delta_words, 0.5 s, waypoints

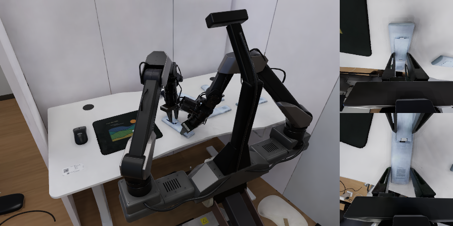R 73 678 803, -35 86 36, 72 1 70, 49. L 16 658 867, 10 99 -8, 73 -2 68, 27. Camera 694, 0 59 81, 100 0 0

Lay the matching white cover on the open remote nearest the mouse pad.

R right 0 close 13 L down 5 tipaway 0 close 6
